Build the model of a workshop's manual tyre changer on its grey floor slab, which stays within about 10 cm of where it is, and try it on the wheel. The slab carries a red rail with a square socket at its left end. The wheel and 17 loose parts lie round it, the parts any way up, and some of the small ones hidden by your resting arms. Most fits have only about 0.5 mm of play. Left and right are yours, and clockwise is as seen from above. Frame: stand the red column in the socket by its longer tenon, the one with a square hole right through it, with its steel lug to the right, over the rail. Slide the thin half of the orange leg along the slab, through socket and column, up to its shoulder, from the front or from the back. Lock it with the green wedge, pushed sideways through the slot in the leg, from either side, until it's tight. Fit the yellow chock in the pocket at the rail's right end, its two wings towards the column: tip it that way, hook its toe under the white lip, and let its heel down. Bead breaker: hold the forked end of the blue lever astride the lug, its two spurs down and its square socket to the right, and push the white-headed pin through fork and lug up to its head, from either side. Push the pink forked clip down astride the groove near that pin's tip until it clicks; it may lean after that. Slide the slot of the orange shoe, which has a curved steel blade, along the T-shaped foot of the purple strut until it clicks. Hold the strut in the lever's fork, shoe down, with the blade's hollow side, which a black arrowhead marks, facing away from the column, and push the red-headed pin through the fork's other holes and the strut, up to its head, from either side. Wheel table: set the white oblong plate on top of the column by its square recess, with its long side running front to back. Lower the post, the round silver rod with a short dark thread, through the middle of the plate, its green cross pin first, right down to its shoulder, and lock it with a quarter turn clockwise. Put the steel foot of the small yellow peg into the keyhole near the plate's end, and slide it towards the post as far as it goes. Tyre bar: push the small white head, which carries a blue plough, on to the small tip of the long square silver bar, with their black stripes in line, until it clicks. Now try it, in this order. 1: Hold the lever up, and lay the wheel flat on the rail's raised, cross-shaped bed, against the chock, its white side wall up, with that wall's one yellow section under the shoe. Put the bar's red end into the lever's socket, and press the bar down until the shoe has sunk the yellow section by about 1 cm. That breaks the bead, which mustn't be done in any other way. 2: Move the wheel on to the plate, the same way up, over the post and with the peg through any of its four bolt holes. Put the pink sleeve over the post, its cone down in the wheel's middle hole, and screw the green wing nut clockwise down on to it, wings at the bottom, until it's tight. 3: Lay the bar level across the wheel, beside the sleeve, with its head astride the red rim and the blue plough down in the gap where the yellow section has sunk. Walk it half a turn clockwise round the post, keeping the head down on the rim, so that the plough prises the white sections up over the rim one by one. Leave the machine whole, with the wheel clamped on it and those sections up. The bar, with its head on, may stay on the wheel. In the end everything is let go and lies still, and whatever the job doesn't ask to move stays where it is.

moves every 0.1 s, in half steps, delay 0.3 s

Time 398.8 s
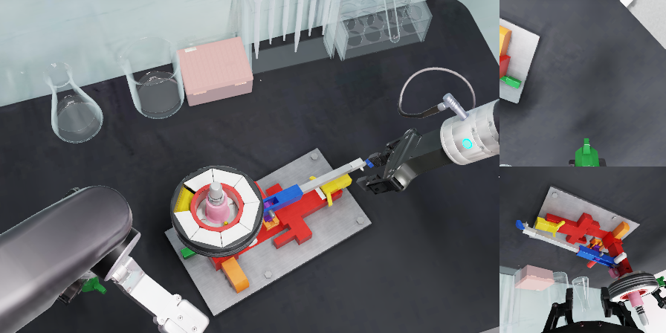C564 R541716352444582512455482413035e635642293 L450727324478596514443499418029e417635259

L581410550505526505490
L586418549503526503490
L596426547502530500490
L600432550502532500490e587450525
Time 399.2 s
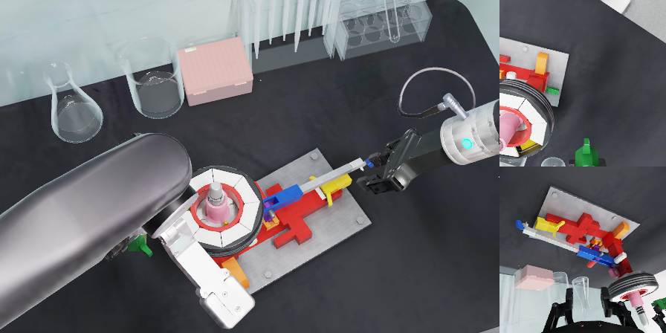C564 R541716352444582512455482413035e635642293 L466711331480596518430499429029e427624265

L581468540502524500490e582456520
L554498534505514503490
L523510515502506502490
L507506504e516494503
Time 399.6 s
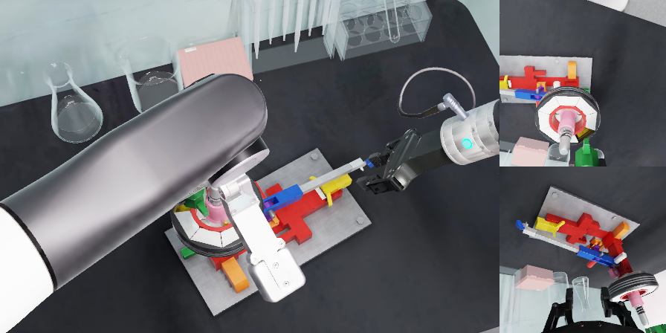C564 R541716352444582512455482413035e635642293 L487697341485596523415500447029e441617271

Le509492498
hold
hold
hold
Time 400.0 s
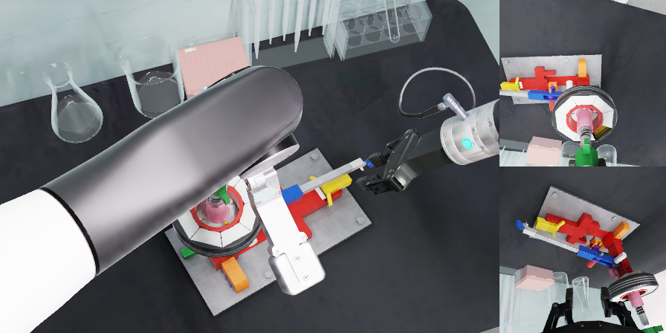C564 R541716352444582512455482413035e635642293 L490699343485596524414499449029e447614273

hold
L502502500
L502504500e524478493
L500504500e529472490
L493500503
hold
L500504500
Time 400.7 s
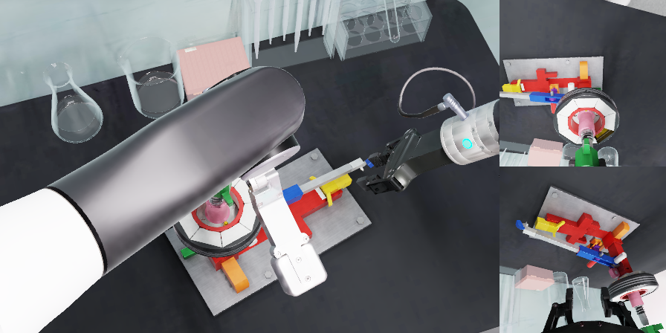C564 R541716352444582512455482413035e635642293 L491700343485596524414499449029e449612272

L500506500e515488497
L500508500e517488498
L496506499
L498510498
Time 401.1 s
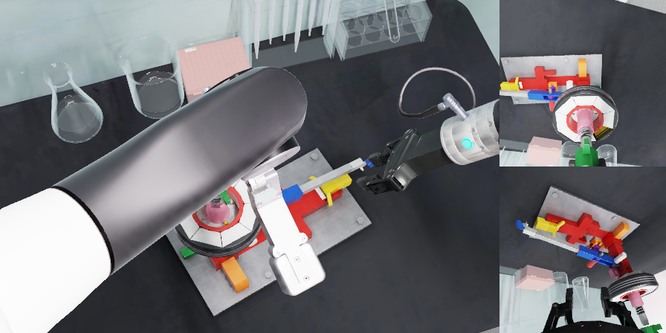C564 R541716352444582512455482413035e635642293 L491700343485596524414499449029e451610272

L500514498
L498518500
L498518500
L498512498
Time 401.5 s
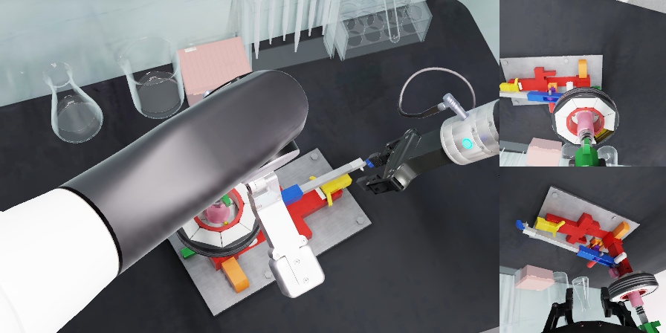C564 R541716352444582512455482413035e635642293 L491702343485596524414499449029e452609271

L500512498
L500516500
L498518500
L498518498
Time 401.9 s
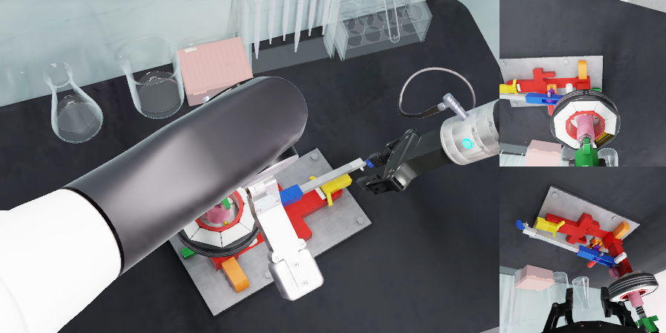C564 R541716352444582512455482413035e635642293 L491704343485596524414499449029e452610272

L498512498
L500508498
L500508500
L500510500
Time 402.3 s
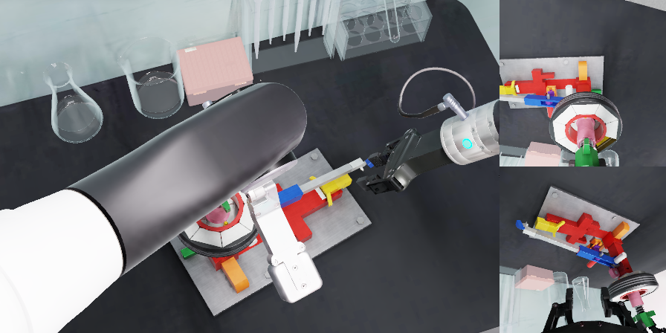C564 R541716352444582512455482413035e635642293 L490707343485596524414499449029e452611273

L498510500
L500508498
L500508498
L500500500
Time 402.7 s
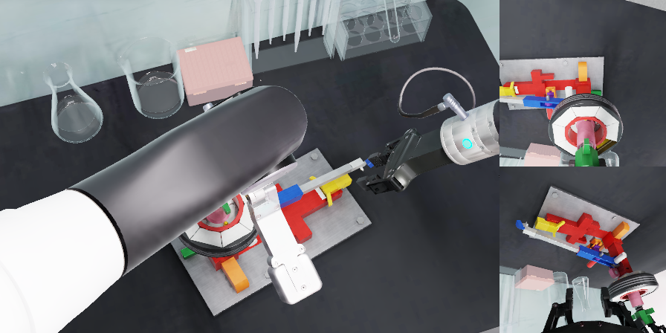C564 R541716352444582512455482413035e635642293 L490708343485596524414499449029e453611273

hold
hold
hold
L500500500500516500490
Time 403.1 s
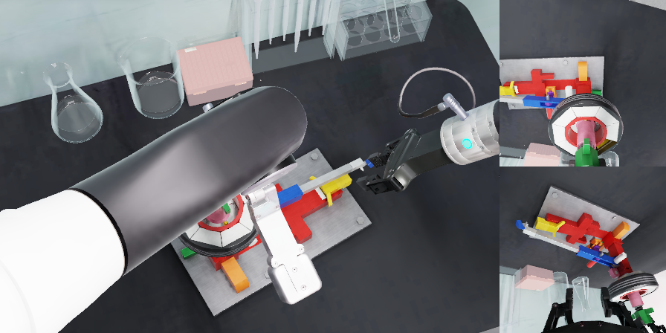C564 R541716352444582512455482413035e635642293 L490708343485596524414499449029e452612273

L500502500500532500490
L498502500500538498490
L498502500500538498490e462514494
L498500500500538500490e460518495
L502500498498538498490
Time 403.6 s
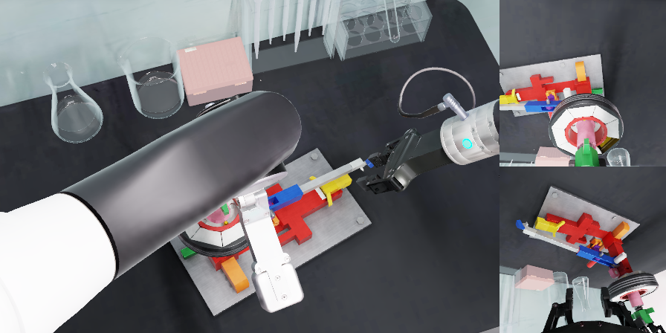C564 R541716352444582512455482413035e635642293 L491708343490596527406499467030e449612272

L500500498498536498490
L500504498498536498490
L500508498500538498490
L500506498500538500490
